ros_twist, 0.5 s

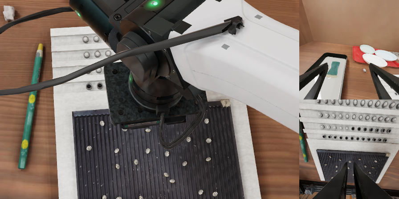R 220 -39 64, 2 0 -100, 17 -99 0, 14. L 243 265 178, 100 5 -9, 6 -99 11, 95. Camera 4 8 730, 33 -7 -94, 1 -100 7

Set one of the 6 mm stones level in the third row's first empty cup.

right_twist: {linear: {x: -0.005, y: -0.003, z: -0.005}, angular: {x: -0.01, y: 0.01, z: 0.00}}
right_gripper: {position: 0.015}
left_twist: {linear: {x: 0.000, y: 0.000, z: 0.000}, angular: {x: 0.00, y: 0.00, z: 0.00}}
left_gripper: {position: 0.095}
